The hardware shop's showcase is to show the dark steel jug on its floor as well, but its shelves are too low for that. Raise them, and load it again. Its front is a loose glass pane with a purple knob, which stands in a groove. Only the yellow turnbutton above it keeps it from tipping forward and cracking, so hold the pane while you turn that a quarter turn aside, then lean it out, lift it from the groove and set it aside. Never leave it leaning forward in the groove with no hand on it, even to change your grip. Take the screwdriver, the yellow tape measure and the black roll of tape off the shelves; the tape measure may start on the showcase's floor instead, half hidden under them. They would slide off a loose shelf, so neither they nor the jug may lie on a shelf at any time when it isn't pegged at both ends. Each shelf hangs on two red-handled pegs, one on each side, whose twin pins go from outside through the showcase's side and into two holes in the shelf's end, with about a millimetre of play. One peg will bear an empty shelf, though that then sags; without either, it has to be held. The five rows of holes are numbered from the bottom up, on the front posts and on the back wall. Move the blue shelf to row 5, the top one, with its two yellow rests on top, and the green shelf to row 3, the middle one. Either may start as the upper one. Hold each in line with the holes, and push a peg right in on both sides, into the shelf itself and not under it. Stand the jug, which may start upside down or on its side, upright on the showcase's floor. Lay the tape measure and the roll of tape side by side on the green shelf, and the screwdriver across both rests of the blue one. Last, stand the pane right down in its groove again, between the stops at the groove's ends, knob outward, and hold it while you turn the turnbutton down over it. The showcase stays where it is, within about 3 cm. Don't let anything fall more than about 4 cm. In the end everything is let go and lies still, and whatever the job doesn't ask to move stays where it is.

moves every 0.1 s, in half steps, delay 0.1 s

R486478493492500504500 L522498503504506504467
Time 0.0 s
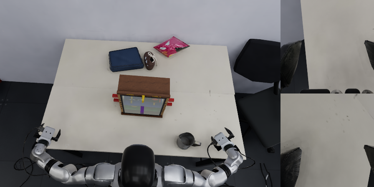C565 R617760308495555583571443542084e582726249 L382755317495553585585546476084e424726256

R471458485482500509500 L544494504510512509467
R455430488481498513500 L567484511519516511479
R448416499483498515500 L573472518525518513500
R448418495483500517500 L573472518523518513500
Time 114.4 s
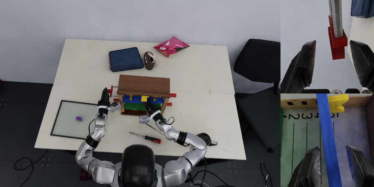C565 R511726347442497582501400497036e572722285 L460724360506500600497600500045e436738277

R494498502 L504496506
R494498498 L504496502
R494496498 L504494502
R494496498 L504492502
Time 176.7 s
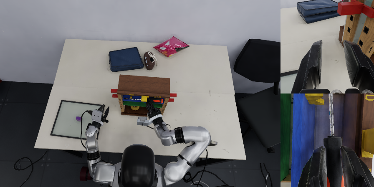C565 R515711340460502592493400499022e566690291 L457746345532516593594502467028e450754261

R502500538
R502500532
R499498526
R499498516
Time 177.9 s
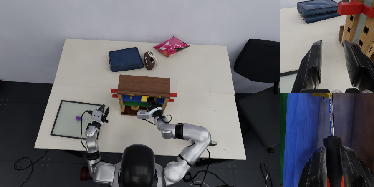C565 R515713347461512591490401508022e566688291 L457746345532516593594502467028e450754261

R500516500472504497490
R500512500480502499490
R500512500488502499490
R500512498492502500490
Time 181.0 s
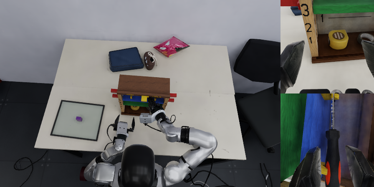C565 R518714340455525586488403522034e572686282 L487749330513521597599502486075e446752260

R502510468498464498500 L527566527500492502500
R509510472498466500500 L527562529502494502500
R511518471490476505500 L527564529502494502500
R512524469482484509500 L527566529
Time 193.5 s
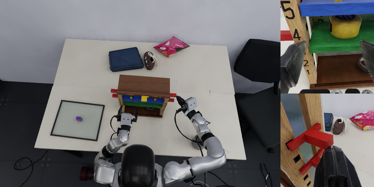C565 R555728348454517587588501547000e581696272 L486734340513513598599505487071e452752271

R488480505508498498500 L426498502496516496500
R490486503 L426494508498514496500
R492488502 L423496514498514496500
R492490500 L423500516496512498500
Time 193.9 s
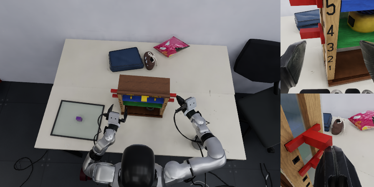C565 R555726349455516588589499546000e582697272 L474735341523514596597505476071e440748265

R492490500 L445498513498506496500e463472480
R490490501 L453496512498504496500
R492490500 L457500512498504496500
R492492500 L455502512498504498500
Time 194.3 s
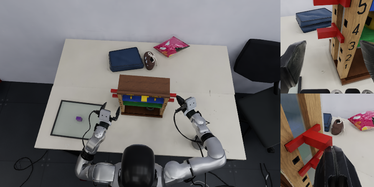C565 R554726349455516588589499546000e582697272 L467734343528515595596504472071e435744262

R492492500 L460502510
R494492500 L464502508498502500500
R494494500 L468502506
R494494500 L468502506
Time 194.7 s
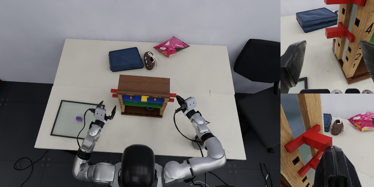C565 R554726349455515588589498546000e582697272 L462734344532515594595503468071e433742261

R494494500e504510496 L470500506498500500500
R494494500e504510496 L470500506
R492492500 L472500505
R494496500 L478502503
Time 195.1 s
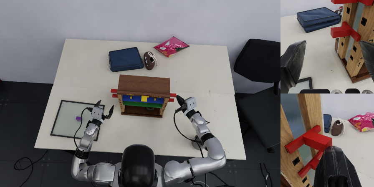C565 R554726349455515588589498546000e582698271 L459734345533515593594503466071e432741261

R494496498 L482500501
R494498498 L484500501
R494500498 L486500501
R494500498 L486502501
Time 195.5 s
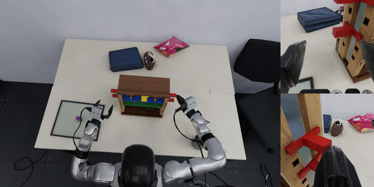C565 R554725349455515588589498546000e582698271 L458734345533515593594503466071e432740261

R494500498 L486500501
R494500498 L490500501
R494502498 L494500500
R494500498
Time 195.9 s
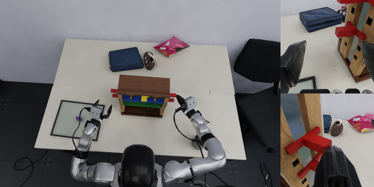C565 R554725349455515588589498546000e582698271 L457734345532515594594503467071e431740261

R494500498
R494500498
R494502498
R507502488
R519500477
R519506473498498502540
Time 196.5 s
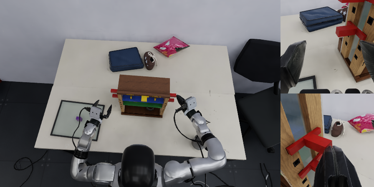C565 R554724348452513587587498549000e582697270 L457735345532516594595503468071e431740260

R521518477496506500540
R507536472494514500540
R492550462494522498536
R478560453492524500523
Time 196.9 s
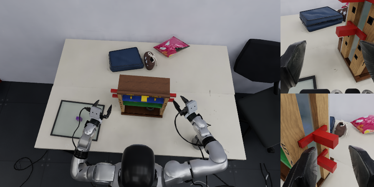C565 R553727343454512588588498547056e583698268 L457735345532516594595503468071e431740260

R471562449494526500510
R473562447494526500500
R469566449494526498500
R467566450492526498500
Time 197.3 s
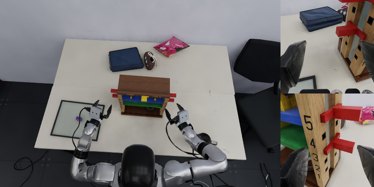C565 R546734336464513592593499537066e583700268 L457735345532516594595503468071e431740260

R465568450492526498500
R484548465494520496500
R483552477494520496500
R479564485494526494500e481572529
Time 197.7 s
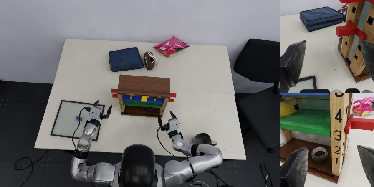C565 R539742330474513596597501526066e582709274 L457735345532516594595503468071e431740260

R463580482492528496500e466596536
R490548491498524492500
R488544505498522492500
R487560513495526490500
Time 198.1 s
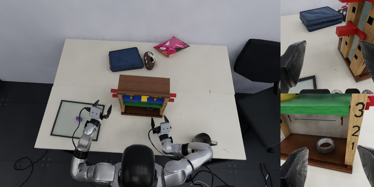C565 R531751329487515598599502513066e575723280 L457735345532516594595503468071e431740260

R473574515492528492500
R493556510494524490500
R499548510495520490500e470548492
R500548508494518492500e473546485
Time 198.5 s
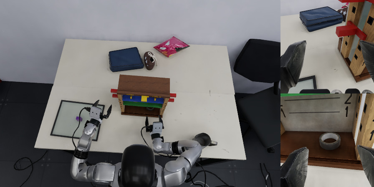C565 R524759331496516599600502504066e568731284 L457735345532516594595503468071e431740260

R494544508496516492500
R497532510498514492500
R500532504496512492500
R502532500494510494500
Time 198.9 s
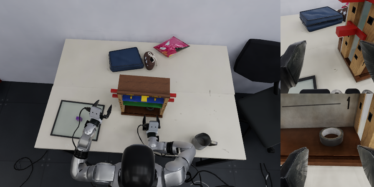C565 R521764334504516599600502495066e562738283 L457735345532516594595503468071e431740260

R504532496494508494500e487524481
R504532496494508494500e489526479
R500526498496506492500
R496520500498506494500
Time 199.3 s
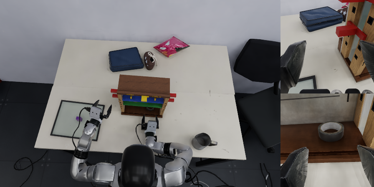C565 R520767335509518598600502491066e559741281 L457735345532516594595503468071e431740260

R502522494496504494500
R506518492496502494500
R507516490496500494500
R505514488496500494500
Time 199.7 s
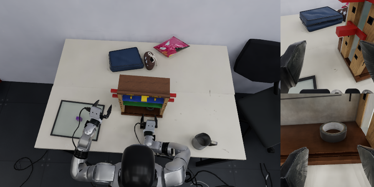C565 R519768336510517598599501490066e557742281 L457735345532516594595503468071e431740260

R507514488496500494500
R507514488496502494500
R501512490
R500508492
R498504496
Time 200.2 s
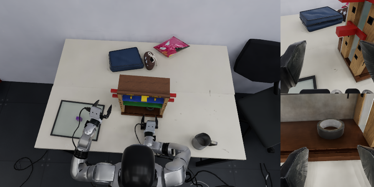C565 R520769335511519598599499489066e557742281 L457735345532516594595503468071e431740260

hold
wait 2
R503500520
R504500540
R509500558
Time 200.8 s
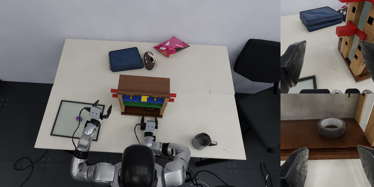C565 R520769336510519598599498490066e557742281 L457735345532516594595503468071e431740260

R511500560
R510500544
R510498538
R508496534
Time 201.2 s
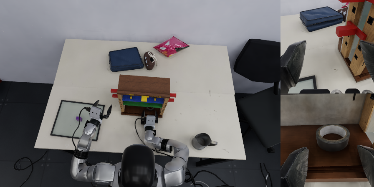C565 R521770344510519598599498490066e555741284 L457735345532516594595503468071e431740260

R506496534
R505496526
R507496524
R507496524
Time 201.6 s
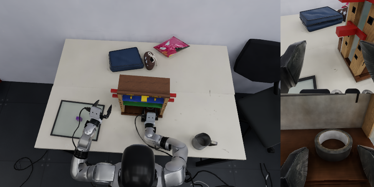C565 R521770348510519598599498490066e554741285 L457735345532516594595503468071e431740260

R505496524
R505494524
R505494524
R505494520
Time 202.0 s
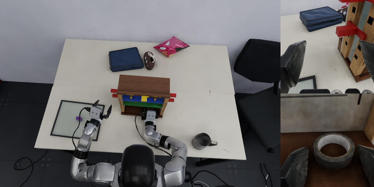C565 R521770351510520598599498490066e553740286 L457735345532516594595503468071e431740260

R505494514
R504494508
R504494508502500502477
R504494508502500502477
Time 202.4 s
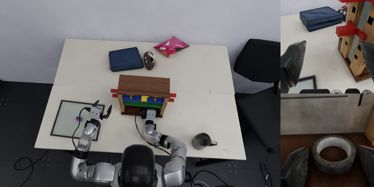C565 R522770352511520597599498490061e552740286 L457735345532516594595503468071e431740260

R504494508502502502486
R506496506500502500492
R504496504500502500492
R500498500500500500492
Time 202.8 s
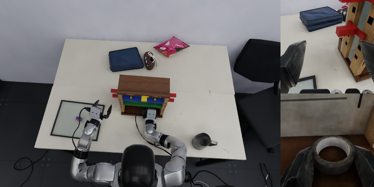C565 R522769353511519598599498489051e552740286 L457735345532516594595503468071e431740260

hold
hold
hold
hold
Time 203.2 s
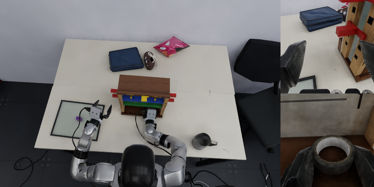C565 R522769353511519598599499489051e552740286 L457735345532516594595503468071e431740260

R500496494
R499490490
R496492466
R493496444
R488500425
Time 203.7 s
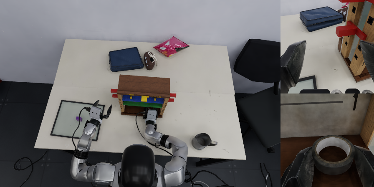C565 R522768350512519597599499488051e554740286 L457735345532516594595503468071e431740260

R488500417
R488498426
R491498438
R490486456e513512473
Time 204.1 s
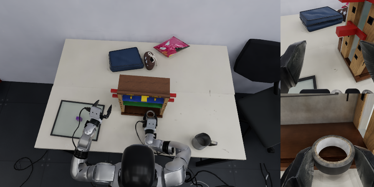C565 R521768337512519597599499489051e558741282 L457735345532516594595503468071e431740260

R492474468e513510477
R495444484
R496422494
R492402494
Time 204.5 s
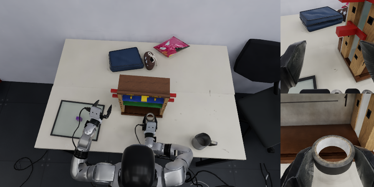C565 R520759333511518598599498489051e560741280 L457735345532516594595503468071e431740260

R490392493e505482518
R492384492e490502506
R496380494
R500418498
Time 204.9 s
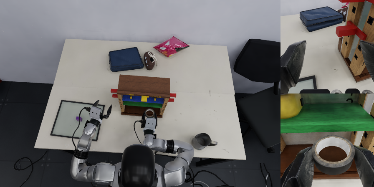C565 R518743332510519598599499490051e560739283 L457735345532516594595503468071e431740260

R508462500e463534480
R512494501e481524479
hold
R505496520
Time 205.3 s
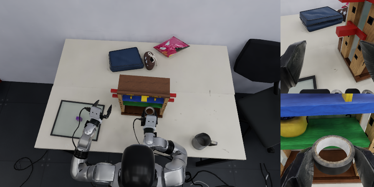C565 R519735332511519598599498489051e554744281 L457735345532516594595503468071e431740260

R502500534
R505504550e482504503
R507506554e480506503
R509506556
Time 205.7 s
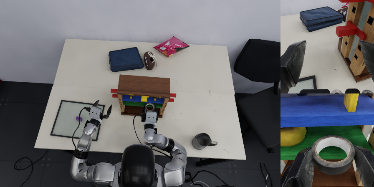C565 R518735339509519598600500491051e554743282 L457735345532516594595503468071e431740260

R509506552
R504506538
R504506530
R501504526
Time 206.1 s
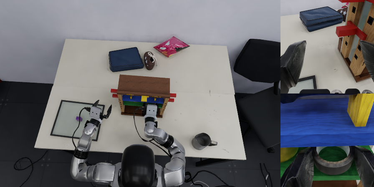C565 R520735347510519598599498490051e552742284 L457735345532516594595503468071e431740260

R501502524
R501502520
R501502518
R501502514
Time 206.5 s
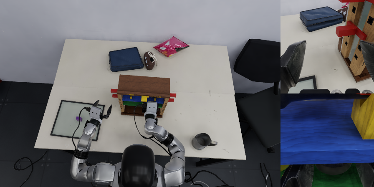C565 R520735350510519598599498490051e552741285 L457735345532516594595503468071e431740260

R498502508
R498502504
R498506502
R498510500
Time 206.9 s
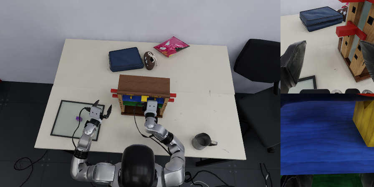C565 R520735352511519598599498490051e552741286 L457735345532516594595503468071e431740260

R498510500
R496510498
R496508498
R496506498
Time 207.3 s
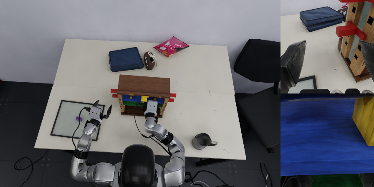C565 R520736352511519598599499489051e552741285 L457735345532516594595503468071e431740260

R496506498
R496506498
R498506498
hold
hold
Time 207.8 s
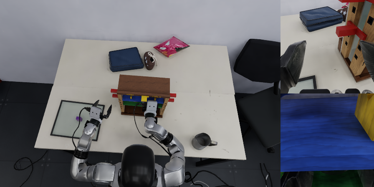C565 R520737351510519598599499490051e551742285 L457735345532516594595503468071e431740260

hold
hold
R500500500500502500514
R500500502500502500513
R501500478500502500509
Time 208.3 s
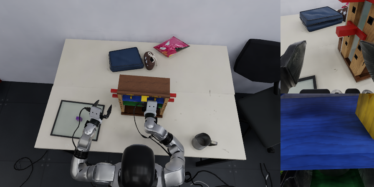C565 R520737351510520598599499490063e551742284 L457735345532516594595503468071e431740260

R498498454
R492494428
R490492420
R504500424502504500521
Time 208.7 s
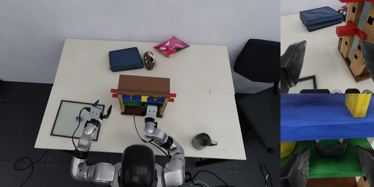C565 R520737344512519597599498488063e551744281 L457735345532516594595503468071e431740260

R519508431502510500521e491532448
R539516440502520500512e493534438
R553516445504528500500
R554512457506528498500
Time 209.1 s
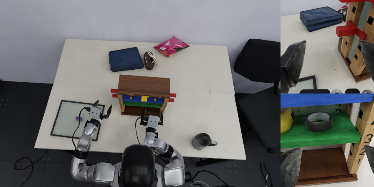C565 R524740332520520596598498480083e551749272 L457735345532516594595503468071e431740260

R550516453504526500500
R554520451504528500500e496518428
R554524449502528500500e492516420
R554520451504528500500
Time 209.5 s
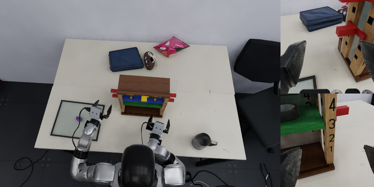C565 R534744324537519591593497462083e553752262 L457735345532516594595503468071e431740260

R558516453506528500500
R552520453506526502500
R552522451504528502500e488496423
R554526449504530502500e480494419
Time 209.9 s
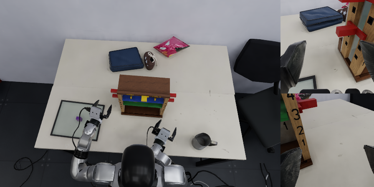C565 R544748316553517583585497447083e554752250 L457735345532516594595503468071e431740260

R556524451504528500500
R556520453506528498500
R556524451504528500500e485484443
R554526449502528500500e475484443
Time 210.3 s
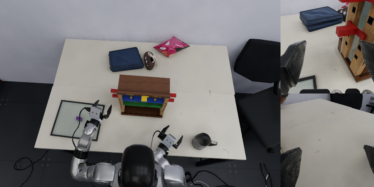C565 R555753307569515571572498430083e551750237 L457735345532516594595503468071e431740260

R555524449502528500500
R554524453504528498500
R550526453502526502500
R534520466500518502500e475490473
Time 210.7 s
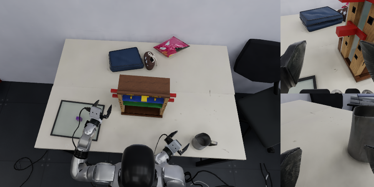C565 R564756300579514560560499420083e549748231 L457735345532516594595503468071e431740260

R527518471500516502500e471492475
R525516473500514502500
R525514475500512498500
R519514475498510500500
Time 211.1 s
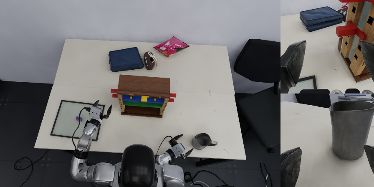C565 R570759295585513551551500414083e546747228 L457735345532516594595503468071e431740260

R513516479498508502500
R511516479498508504500
R509516482498508504500e481496489
R509514482496508504500e479496489
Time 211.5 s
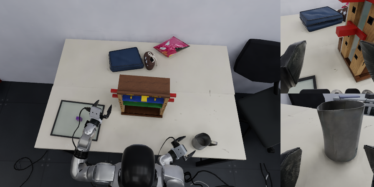C565 R573760293588512546546500411083e545746227 L457735345532516594595503468071e431740260

R509512484496506502500
R507508488
R501508488
R498508492
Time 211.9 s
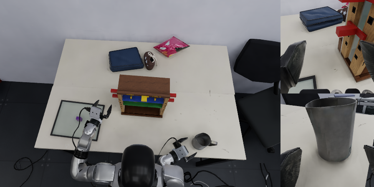C565 R575761291590512543543500410083e543746227 L457735345532516594595503468071e431740260

R496506494
R496506494
R496506494
R496506494
R496506496
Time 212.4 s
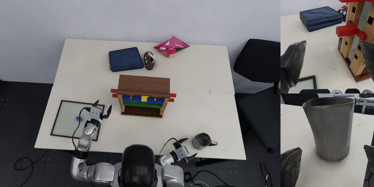C565 R576762290590513542543499410083e543746226 L457735345532516594595503468071e431740260

R496504498
hold
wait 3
R510502503500498500500
R520502509500494500500
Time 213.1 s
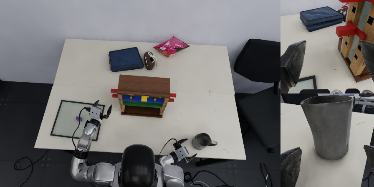C565 R575762290589514543543499410083e544746226 L457735345532516594595503468071e431740260

R531504514
R537504516
R541506518
R541506518
